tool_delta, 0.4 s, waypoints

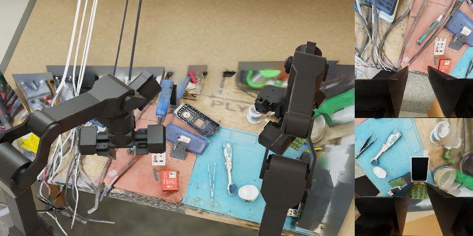R 251 1117 698, 0 100 -1, 62 0 79, 31. L -118 1138 657, 0 100 2, 100 0 2, 41. Camera 1219, 0 83 56, 100 0 0

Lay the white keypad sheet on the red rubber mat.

R500500500500499500495 L495487495500499500501
